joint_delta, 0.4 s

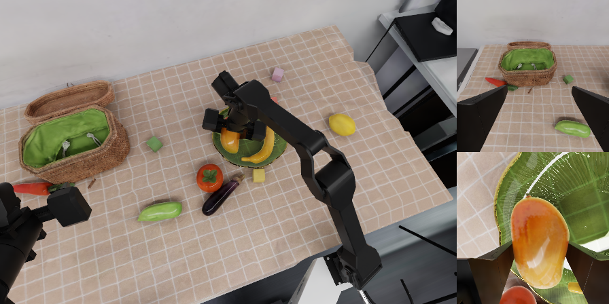R joints 18 137 122 -64 -6 47, 476 -121 42, 13 16 -98, -46 -87 -20, 57. L joints -1 70 80 -48 -1 0, 353 294 302, 78 0 -62, -1 -100 -1, 86. Camera 146 2 756, 36 -13 -93, -33 -94 0

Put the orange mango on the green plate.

R500500500500500500512 L500500500500500500501
